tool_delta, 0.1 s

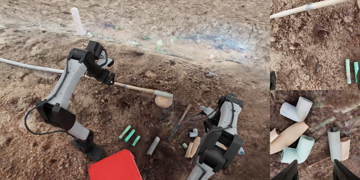R 410 769 391, -1 100 -1, 93 1 37, 44. L -162 584 598, 23 89 39, 86 1 -51, 98. Camera 1254, 0 75 66, 100 0 0

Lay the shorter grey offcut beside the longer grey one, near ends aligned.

R487529502501503492501 L500500500500500500501
